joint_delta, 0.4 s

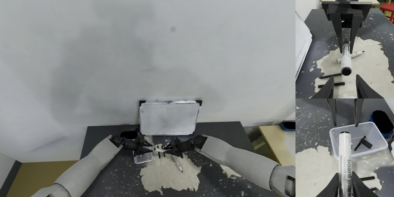R joints -35 -38 79 68 -29 13 40, 490 -53 149, 0 84 -55, 100 0 0, 18. L joints 18 29 -47 -66 17 -16 56, 492 36 174, 1 -93 -37, -100 -1 0, 30. Torso joints -30. Base. Camera 161 62 1001, 65 0 -76, 1 -100 2

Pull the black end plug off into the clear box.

R500500499500498499499482 L502491496507495500495501 B500500500
